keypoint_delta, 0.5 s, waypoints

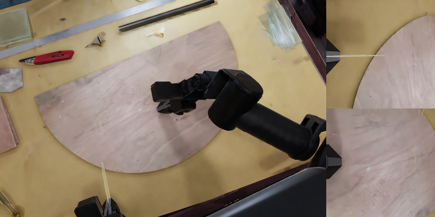R 0 800 210, -55 83 -10, -20 -2 98, 0. L -143 755 -74, -16 85 51, 94 -3 34, 2. Camera 822, 0 97 25, 100 0 0

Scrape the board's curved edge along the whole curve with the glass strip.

R504509497505501498505502498 L495501498489502496498500499
